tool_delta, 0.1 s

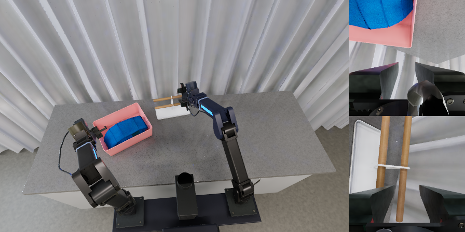R 12 910 768, -48 64 60, -22 -75 62, 43. L -434 841 462, -27 73 63, -85 13 -52, 26. Camera 1085, -1 83 56, 100 2 0

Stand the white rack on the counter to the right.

R491493504502500507501 L500500500
